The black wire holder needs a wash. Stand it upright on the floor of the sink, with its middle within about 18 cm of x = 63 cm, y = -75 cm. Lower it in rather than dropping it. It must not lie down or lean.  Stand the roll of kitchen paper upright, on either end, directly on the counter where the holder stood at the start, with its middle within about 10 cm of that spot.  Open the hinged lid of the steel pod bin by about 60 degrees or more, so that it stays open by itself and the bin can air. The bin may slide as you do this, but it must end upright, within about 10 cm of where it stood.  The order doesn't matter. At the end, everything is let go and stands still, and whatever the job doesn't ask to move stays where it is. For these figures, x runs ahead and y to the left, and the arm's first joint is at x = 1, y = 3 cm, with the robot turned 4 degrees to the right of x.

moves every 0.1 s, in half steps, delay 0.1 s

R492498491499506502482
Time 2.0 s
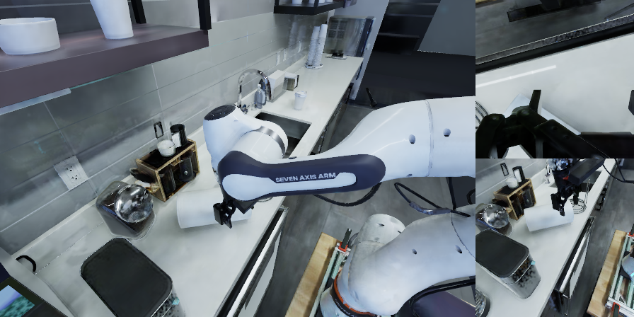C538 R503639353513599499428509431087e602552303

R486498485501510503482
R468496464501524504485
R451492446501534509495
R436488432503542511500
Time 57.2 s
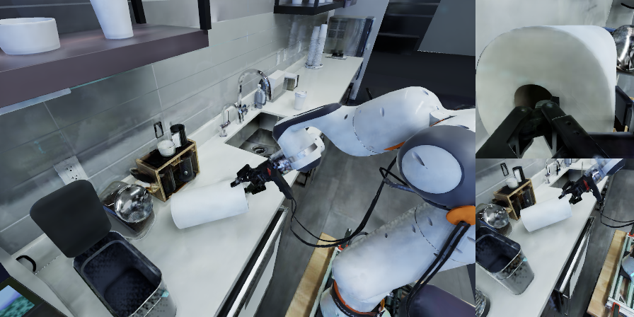C538 R496651397417553483448415492053e588549316

R465362499503500505460
R466360499503500503460
R479362512503498492460
R489352528504498482460
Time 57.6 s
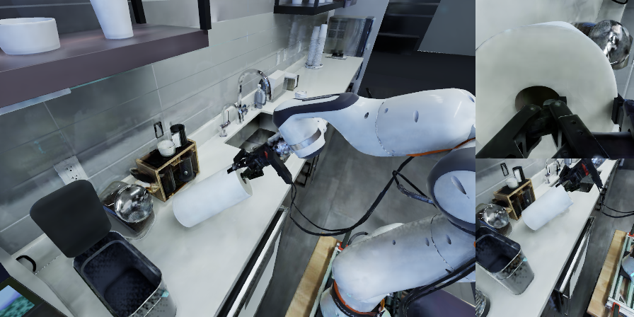C538 R494635398419556486444417491042e592550306

R501358542505498472460
R511370554505498466460
R520400559504496461490
R521426564505496460490
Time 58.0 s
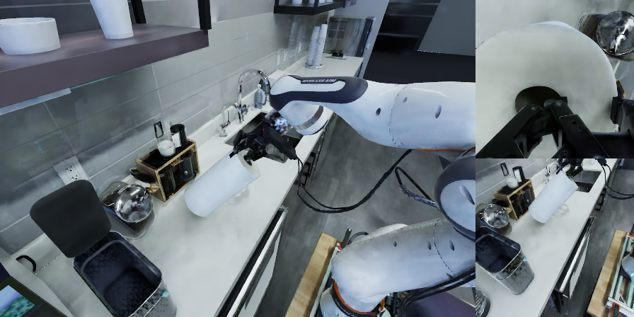C538 R498621405432573490429431487041e592551304

R520452568503496459490
R517468571501496458490
R515476570501496458490
R515478570502496456490
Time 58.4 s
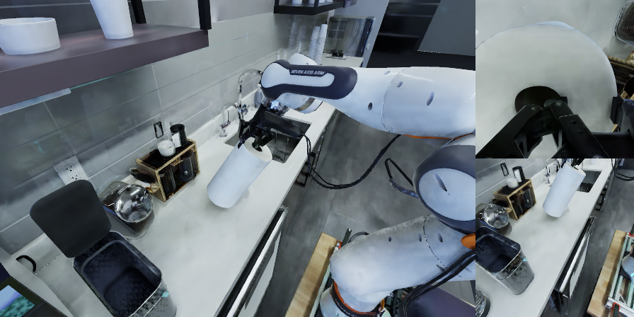C538 R508618416457590496411457485041e587550310

R515478570502496456490
R515476568502496456490
R513480563501496460490
R507482555499496466490
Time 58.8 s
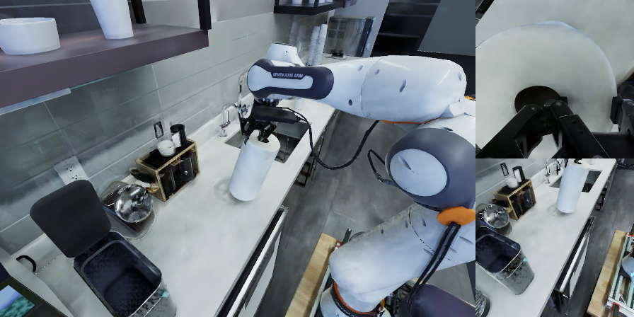C538 R514620426480598500404480483041e583550319

R501484542496496473490
R494490530496498482490
R490494518495498490490
R487494508494498494490
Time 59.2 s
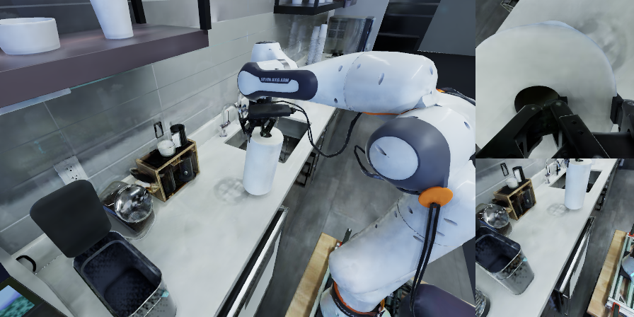C538 R518622434496600502402497483041e579550327

R485492501495496496490
R484490497494496498490
R483490494494498500490
R482492492495498503490
